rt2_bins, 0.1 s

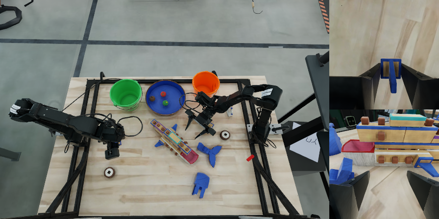R 27 -121 46, -64 64 -42, 70 72 3, 63. L -24 257 74, 5 -25 -97, -98 -20 0, 31. Camera -297 9 1021, 43 1 -90, -1 -100 -2

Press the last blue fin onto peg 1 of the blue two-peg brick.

0 128 128 128 128 128 128 55 128 126 130 128 128 126 204
